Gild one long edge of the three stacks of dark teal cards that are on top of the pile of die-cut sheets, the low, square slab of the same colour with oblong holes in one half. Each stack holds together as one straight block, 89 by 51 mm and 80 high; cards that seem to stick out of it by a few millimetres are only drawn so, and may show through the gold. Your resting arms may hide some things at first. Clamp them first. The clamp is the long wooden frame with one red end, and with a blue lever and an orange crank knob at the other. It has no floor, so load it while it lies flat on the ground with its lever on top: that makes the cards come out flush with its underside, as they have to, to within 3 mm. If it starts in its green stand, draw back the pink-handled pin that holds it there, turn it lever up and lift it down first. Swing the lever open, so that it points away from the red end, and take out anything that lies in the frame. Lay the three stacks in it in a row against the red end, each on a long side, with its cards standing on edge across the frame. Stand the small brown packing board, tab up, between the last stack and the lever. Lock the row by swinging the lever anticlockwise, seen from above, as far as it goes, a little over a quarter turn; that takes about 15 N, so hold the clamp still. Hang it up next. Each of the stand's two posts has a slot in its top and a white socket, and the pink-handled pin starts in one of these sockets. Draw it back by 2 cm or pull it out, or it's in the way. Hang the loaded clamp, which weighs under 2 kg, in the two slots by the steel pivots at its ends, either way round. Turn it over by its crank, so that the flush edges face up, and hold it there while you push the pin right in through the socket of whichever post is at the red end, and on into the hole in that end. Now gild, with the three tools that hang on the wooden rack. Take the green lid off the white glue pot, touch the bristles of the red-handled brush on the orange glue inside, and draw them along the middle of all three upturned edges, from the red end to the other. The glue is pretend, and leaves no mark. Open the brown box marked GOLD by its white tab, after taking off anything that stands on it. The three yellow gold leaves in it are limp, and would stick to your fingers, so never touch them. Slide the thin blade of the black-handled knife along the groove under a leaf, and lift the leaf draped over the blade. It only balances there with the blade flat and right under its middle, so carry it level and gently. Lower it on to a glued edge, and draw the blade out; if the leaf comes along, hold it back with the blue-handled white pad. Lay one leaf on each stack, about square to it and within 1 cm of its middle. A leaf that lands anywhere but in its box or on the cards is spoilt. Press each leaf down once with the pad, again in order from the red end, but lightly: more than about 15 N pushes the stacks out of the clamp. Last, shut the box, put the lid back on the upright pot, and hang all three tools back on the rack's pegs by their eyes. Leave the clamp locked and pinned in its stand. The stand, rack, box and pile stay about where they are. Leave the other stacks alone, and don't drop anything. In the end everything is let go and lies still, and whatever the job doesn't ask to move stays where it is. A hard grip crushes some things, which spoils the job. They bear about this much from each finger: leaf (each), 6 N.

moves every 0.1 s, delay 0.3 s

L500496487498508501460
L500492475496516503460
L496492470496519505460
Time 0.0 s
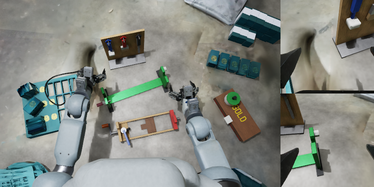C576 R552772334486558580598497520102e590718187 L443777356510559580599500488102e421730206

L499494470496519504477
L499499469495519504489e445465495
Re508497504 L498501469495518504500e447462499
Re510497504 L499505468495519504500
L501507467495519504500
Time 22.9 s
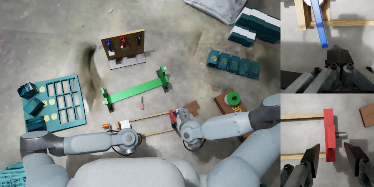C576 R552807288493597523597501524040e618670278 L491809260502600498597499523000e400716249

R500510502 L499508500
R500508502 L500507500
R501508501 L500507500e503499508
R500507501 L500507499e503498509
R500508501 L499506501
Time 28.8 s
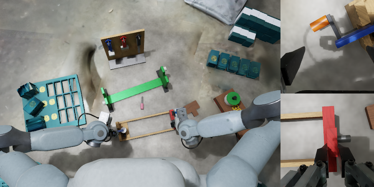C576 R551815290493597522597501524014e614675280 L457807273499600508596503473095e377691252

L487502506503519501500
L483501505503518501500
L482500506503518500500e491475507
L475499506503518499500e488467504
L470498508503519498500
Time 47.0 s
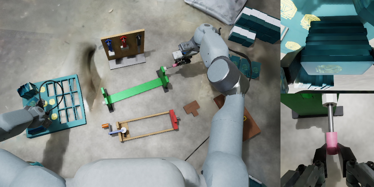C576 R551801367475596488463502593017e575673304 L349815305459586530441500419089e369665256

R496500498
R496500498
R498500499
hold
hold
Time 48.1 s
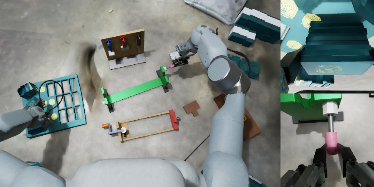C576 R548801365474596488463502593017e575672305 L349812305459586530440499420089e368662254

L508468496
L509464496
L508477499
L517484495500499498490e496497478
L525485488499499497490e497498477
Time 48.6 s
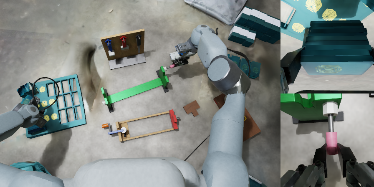C576 R548801365474596488463502593017e575672305 L350796304458586530441499420089e363653243

L520490491
L522493492499499498490
L526493487499498499490
L534493485499499497490
L534492484499499497490
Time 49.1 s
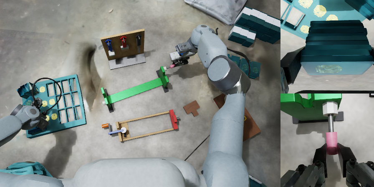C576 R548801365474596488463502593017e575672305 L358788300461588528442500419089e360650233

L533492485498498497490
L535493485498498496490
Re505500499 L535494488499498495490
Re506500498 L536495489498497495490
L535496489498497494490
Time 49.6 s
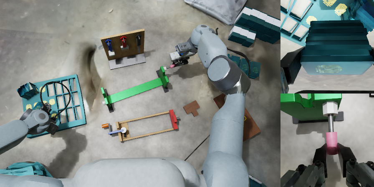C576 R548801365474596488462502593017e575672305 L374785292464590524444499417089e360650231

L537497491498497493490e500505502
L536498491497496493490
L537499492497495492490
L537500494497495491490
L536501495497495491490
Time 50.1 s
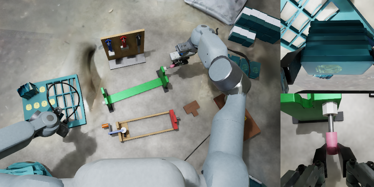C576 R548801365474596488463502593017e576672304 L391783285472594517450501414089e360651233

L535502497497495490490
L536503497497495489490
L535503498496495489490
L535504498496494489490
L534504500497494489490e502511505
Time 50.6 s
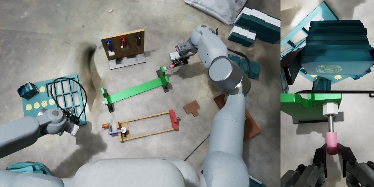C576 R548801365474596488462502593017e576672304 L411784280487599508459502409089e361652238

L534505498497494489490e502512504
L535505498497493489490
L536505498497494488490
L535504499497494488490
L534504498497494489490
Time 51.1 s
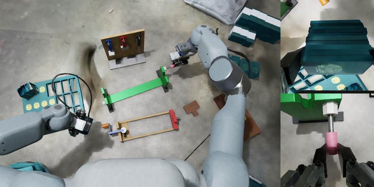C576 R548801365474596488462502593017e576672304 L430786278508600500470503405089e362656241

L534504498498494488490
L535505497498494488490
L534505497498493488490
L536504498499494488490e503515500
Re505500498 L534504497499494488490e503516499
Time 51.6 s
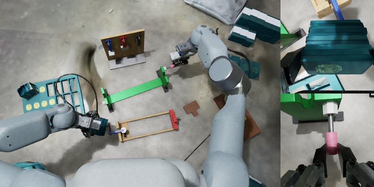C576 R548801365475596488462502593017e576672304 L449788276530595497482502402089e364660245

Re505501498 L536504496499493487490
L535504496499494488490
L535504496499494488490
L536504498500494488490
L535506498500494488490
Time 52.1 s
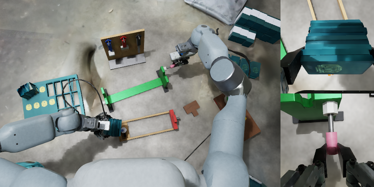C576 R548801365474596488463502593017e577673304 L467789275550586500495503400089e366667247

L535507499500494489490
L534508500499494490490
L535509501500495490490
L534510503500496491490e514529503
L533511503500496492490e515530502
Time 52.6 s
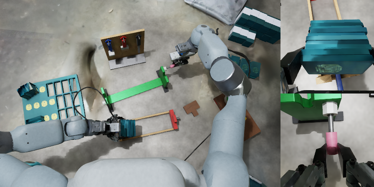C576 R548801365475596488462502593017e577673304 L486792274567574506506502400089e370677250

L533511506500495492490
L533513507500496493490
L532515508500497494490
R500500499500500500524 L531515510501497494490
R500500500500500500524 L530516510501497495490
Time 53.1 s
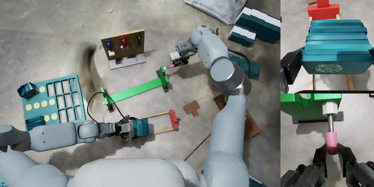C576 R548801365475596488462502593017e577673304 L504796275577563511514500401089e378691253

R499499500500500500520 L529518511500497496490
R499499501501500500507 L530517512500498496490e526527500
L528518514501498497490e526526499
L525517513501498497490
L516511508
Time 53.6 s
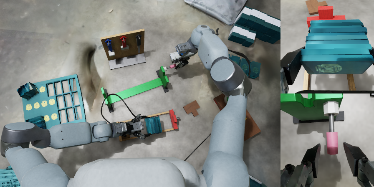C576 R548801365475596488463502593038e577673304 L520804279582556515519499402089e390704256

R503491502 L510508506
R505484502 L509506506500499499490
R505482503 L510504505
R503487501 L507504504500499499490
R502490500e508495499 L506503503
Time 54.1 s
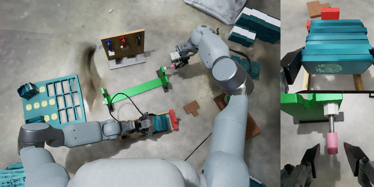C576 R548799365475596488463501593039e579671304 L530811283583553517520499402089e400712256

R502492500 L506501503501499499490
R499492501 L505500503
R499492501 L505501502
R501492501 L505501503500500498490
R501492501 L505500503
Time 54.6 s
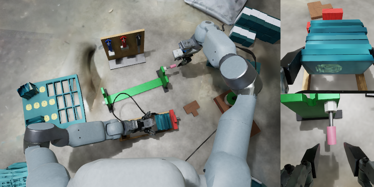C576 R551793366475596489463501593039e583666304 L533813285583552518522499402089e403715257

R500496500 L502500502
L502499500
L502498500
L502498500
L502498501
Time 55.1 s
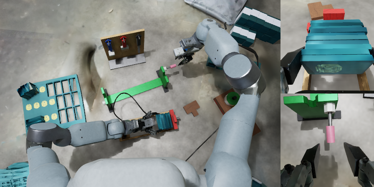C576 R551790367475596489463501593039e584664304 L535814286584551518522499402089e405716257

L502498501
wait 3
L501502500
L502505501
L502508500
L501508500
L500508500
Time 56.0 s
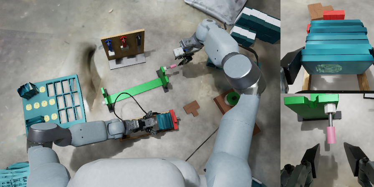C576 R551790366475596489463501593039e584664303 L535814286584551518522499402089e406716257

L500508500
L500507499
L500507499
L500508499
L500507499
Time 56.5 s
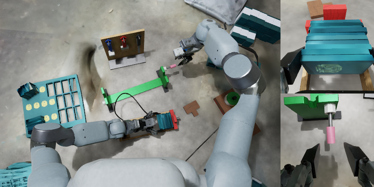C576 R551790366475596489463501593039e584664303 L536817286584551518522499402089e408718257

L501506499
L503506500
L503506499
L501506499
L500506499
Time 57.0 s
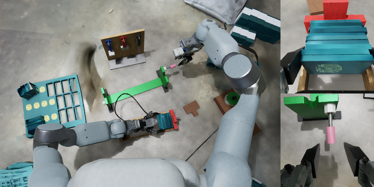C576 R551790366475596489463501593039e584664303 L537820286584551518522499402089e410719257

L499505499
L499505499
L500505499
L500505498
L499507498
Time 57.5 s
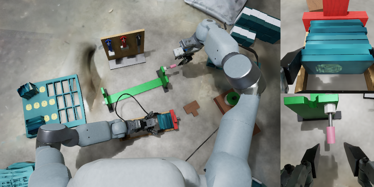C576 R551790366475596489463501593039e584664303 L537823286584551518522499402089e412720256

L500500500500500500490
L500500500
hold
hold
hold
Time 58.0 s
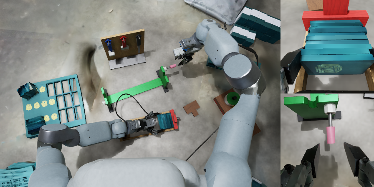C576 R551790366475596489463501593039e584664303 L538823287585550518522499402088e413721256

L500500500500500500514
L500500500500500500513
L500500500500500500512
hold
hold
